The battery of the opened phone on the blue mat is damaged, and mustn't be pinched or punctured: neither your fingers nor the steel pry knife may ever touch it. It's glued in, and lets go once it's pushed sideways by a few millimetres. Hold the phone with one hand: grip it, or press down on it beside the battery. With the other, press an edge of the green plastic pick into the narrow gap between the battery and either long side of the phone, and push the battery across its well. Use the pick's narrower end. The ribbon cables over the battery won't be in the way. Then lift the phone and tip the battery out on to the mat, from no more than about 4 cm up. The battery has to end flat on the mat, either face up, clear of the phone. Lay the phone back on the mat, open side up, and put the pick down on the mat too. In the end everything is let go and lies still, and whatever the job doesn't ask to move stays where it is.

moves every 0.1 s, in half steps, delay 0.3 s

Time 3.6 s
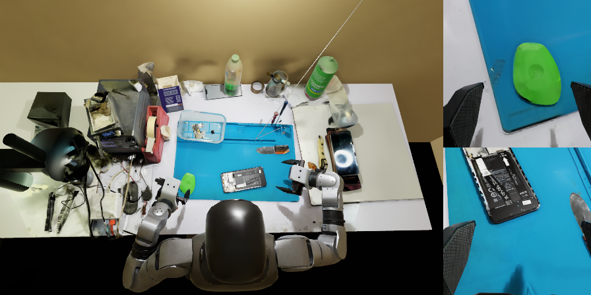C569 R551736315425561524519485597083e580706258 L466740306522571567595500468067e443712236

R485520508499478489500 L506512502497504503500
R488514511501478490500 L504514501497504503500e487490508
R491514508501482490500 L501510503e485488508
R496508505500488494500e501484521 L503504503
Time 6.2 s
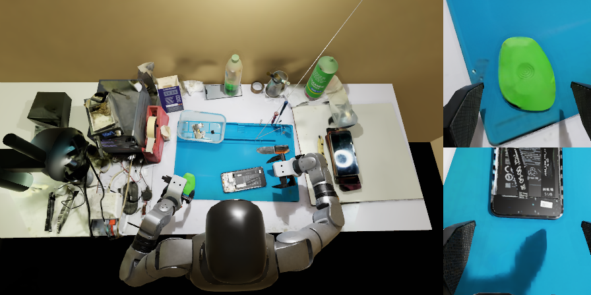C569 R545746318434575496479487597083e577702275 L469746308525574562593500463067e442712240

R482534490 L508520509
R489526490 L504516508
R492520491 L504514506
R494516494 L506512506
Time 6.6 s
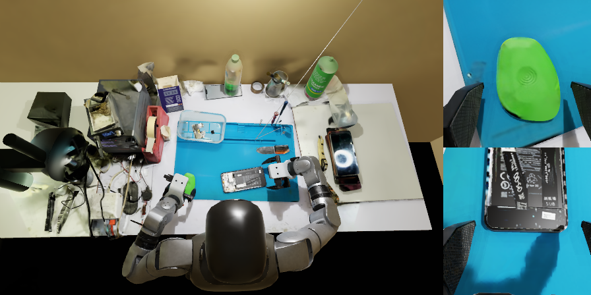C569 R541751317433574497480486597083e576704275 L470750310523575562594500465067e443713242

R492514498494498498500 L507510504
R493510502494498498500 L506508502
R493508502494498498500e495492515 L504504501
R497510497489498496500e491492520 L504504501
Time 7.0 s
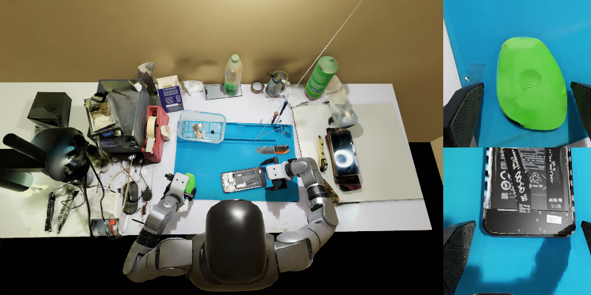C569 R540753317433574496480487597083e575704276 L470752311523575562594500465067e443714242

R495512496482498496500 L504504499
R495514496478500497500 L504504499
R497514495478500497500 L504502499
R500510494484500497500 L504502499
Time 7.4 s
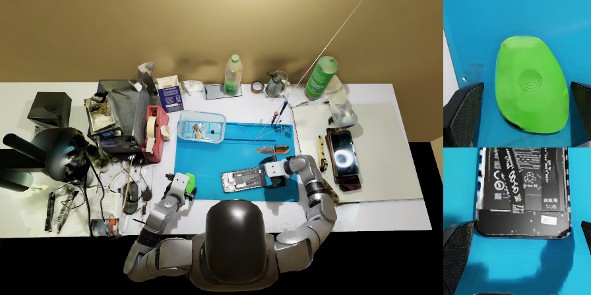C569 R540753319435575492480492598083e573704279 L470753311523575562594500465067e443714242

R498508493492498498500 L504502499
R496506492 L504502499
R496506492
R496506492
